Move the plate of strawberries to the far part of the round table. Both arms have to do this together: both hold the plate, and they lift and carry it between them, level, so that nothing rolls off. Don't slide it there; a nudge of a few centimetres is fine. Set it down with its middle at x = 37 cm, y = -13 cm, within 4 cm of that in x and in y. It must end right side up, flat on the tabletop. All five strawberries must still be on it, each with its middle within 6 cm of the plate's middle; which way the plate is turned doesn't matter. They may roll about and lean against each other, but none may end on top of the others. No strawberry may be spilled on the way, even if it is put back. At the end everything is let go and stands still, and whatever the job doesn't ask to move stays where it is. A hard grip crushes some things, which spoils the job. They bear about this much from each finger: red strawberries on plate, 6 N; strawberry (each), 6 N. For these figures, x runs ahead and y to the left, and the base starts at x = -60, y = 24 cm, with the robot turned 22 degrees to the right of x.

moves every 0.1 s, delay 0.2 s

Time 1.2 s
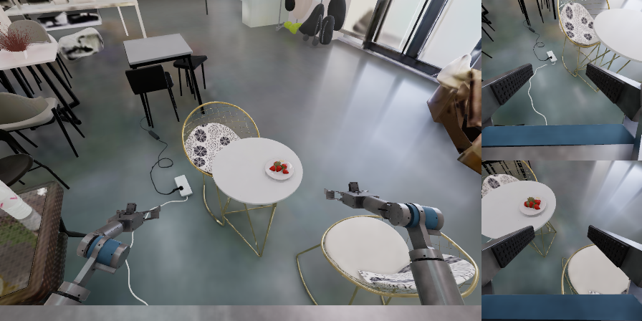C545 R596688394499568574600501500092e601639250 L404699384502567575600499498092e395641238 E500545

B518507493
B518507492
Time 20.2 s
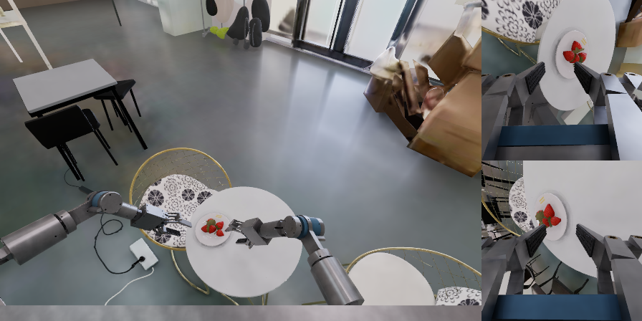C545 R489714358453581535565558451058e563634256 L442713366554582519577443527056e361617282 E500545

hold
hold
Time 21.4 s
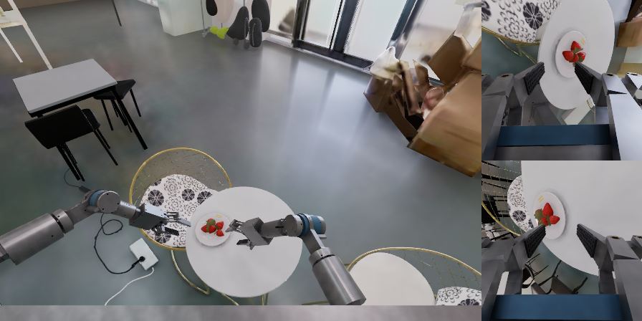C545 R490713357453582534565558450059e564634256 L441712366554582519578443527058e360616281 E500545

hold
hold
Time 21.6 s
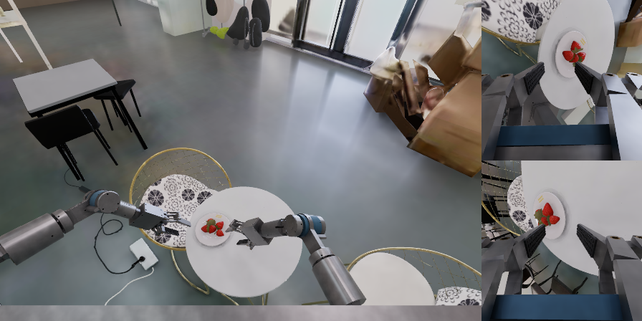C545 R490713357453582534565558450059e564634256 L441712366554582519578443527058e360616281 E500545

done
